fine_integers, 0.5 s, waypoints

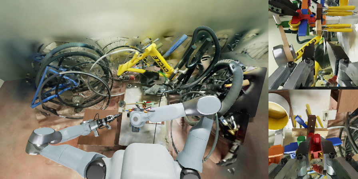R 355 77 226, 36 17 -92, -2 98 17, 16. L 357 179 173, 44 -90 2, 3 0 -100, 19. Camera 79 34 1187, 46 3 -89, 5 -100 -1
35466,7703,22587,150,27623,2462,1627,35712,17912,17336,-4233,19470,-19665,1937

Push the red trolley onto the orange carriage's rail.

35540,6104,22587,64,27599,2295,1652,35800,17953,17308,-4298,19440,-19599,1905
